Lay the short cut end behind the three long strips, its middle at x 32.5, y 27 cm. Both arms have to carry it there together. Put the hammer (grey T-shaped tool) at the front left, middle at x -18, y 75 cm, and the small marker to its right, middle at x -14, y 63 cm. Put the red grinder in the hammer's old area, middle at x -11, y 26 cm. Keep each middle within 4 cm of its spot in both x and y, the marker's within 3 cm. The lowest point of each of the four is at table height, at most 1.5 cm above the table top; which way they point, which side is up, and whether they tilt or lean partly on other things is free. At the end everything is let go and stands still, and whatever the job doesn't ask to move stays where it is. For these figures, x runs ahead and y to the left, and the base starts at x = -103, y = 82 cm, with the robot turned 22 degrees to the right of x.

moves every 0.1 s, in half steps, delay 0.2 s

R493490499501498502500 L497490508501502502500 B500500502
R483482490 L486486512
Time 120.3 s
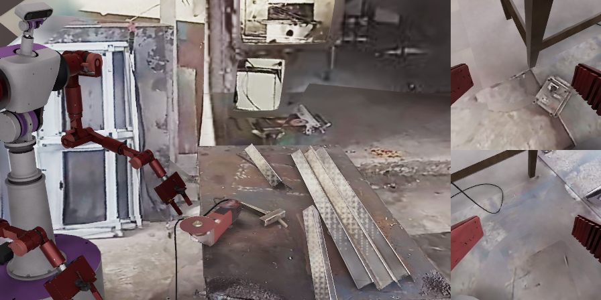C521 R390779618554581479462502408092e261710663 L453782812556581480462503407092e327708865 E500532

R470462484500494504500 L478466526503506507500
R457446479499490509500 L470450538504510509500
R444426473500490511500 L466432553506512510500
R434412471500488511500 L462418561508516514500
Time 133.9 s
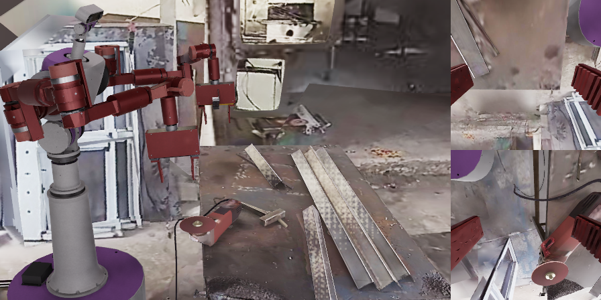C521 R463673645509600497600491501092e406594572 L492671793507600499400507501092e451625872 E500532

B519494511
B519494512
B519494511
B519494511
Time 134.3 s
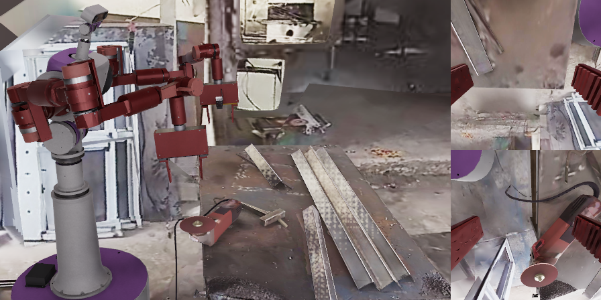C521 R469673646509600497600491503092e413594571 L495671794507600499400507499092e452625872 E500532

B520494511
B520494511
B520494511
B519494511
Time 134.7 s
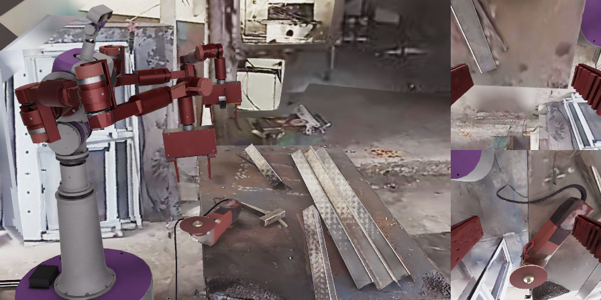C521 R475673646509600498599491505092e422594571 L498671796507600499400507497092e454625872 E500532

B519494511
B519495511
B519495512
B519495511
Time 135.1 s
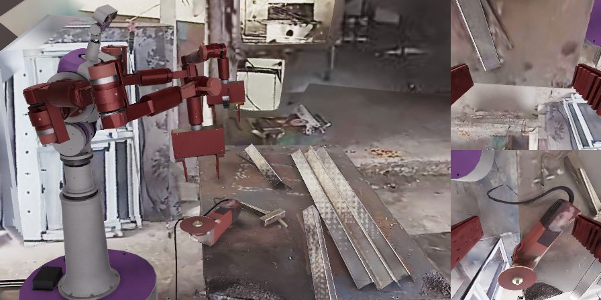C521 R483673647509600498599491508092e431594570 L502671797507600500400507495092e456625873 E500532

B520495511
B520495511
B520495511
B520495511
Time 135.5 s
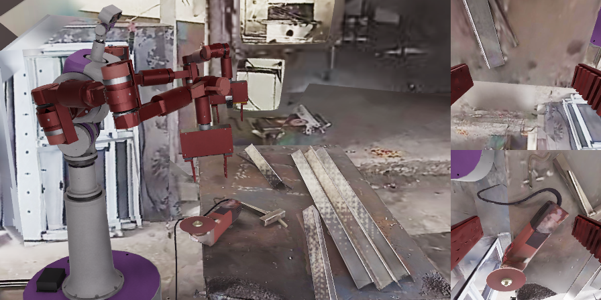C521 R489673648509600498599491510092e439594570 L505671798507600500401507493092e458625873 E500532

B520496511
B519496511
B519496512
B519495512
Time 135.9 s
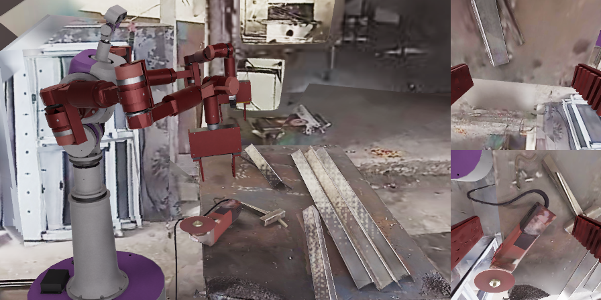C521 R495673649509600498599491512092e447594570 L508671800507600500401507490092e459625873 E500532

B520495511
B520495511
B520495511
B520496511
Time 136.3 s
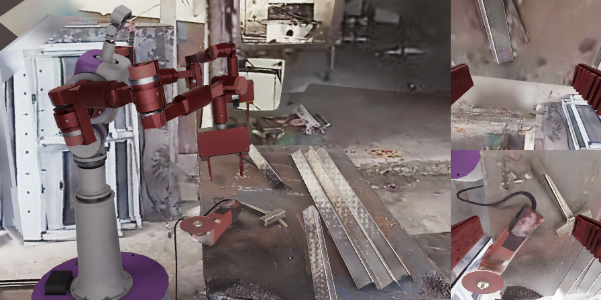C521 R501673650509600498599491514092e454594570 L511671801507600500401507489092e461625874 E500532

B520496511
B519496511
B519495511
B519495511
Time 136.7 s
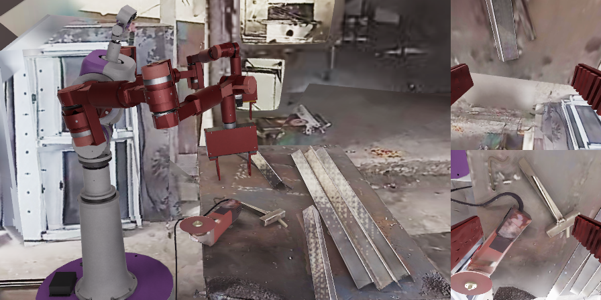C521 R508673652509600499598491516092e463594571 L515671803507600500401507486092e463625874 E500532

B520495511
B520495511
B520495511
B515497509
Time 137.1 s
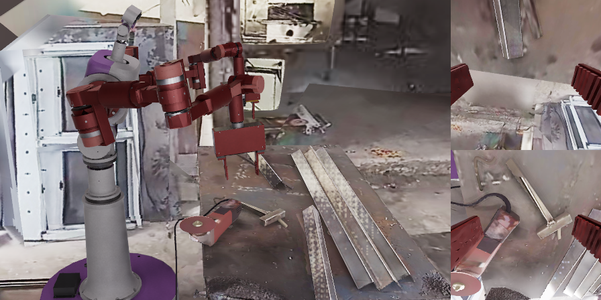C521 R515673653509600499598491518092e471594571 L518671805507600500402507484092e464625875 E500532

B510498505
B506499503
hold
hold
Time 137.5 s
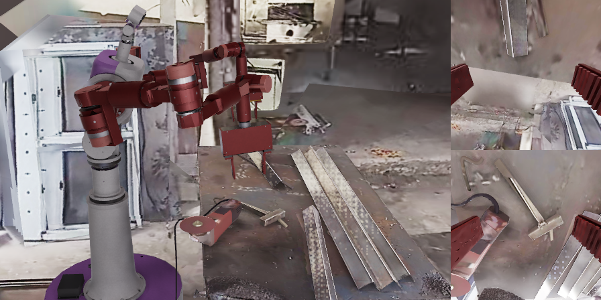C521 R518673654509600499598491519092e476594572 L519671805507600500402507483092e465625875 E500532

hold
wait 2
E500608
E500608
E500563
